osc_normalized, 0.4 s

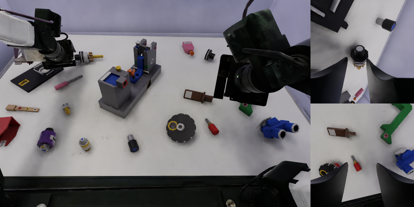R 236 -249 138, 68 -19 -71, -24 -97 2, 62. L 520 272 50, 66 22 -72, 71 15 69, 41. Camera -85 -25 483, 64 -4 -76, -3 -100 3

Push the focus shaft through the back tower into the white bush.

[0.000, 0.000, 0.000, 0.000, 0.000, 0.000, -0.37, 0.036, 0.008, -0.040, 0.005, 0.000, 0.001, 0.08]
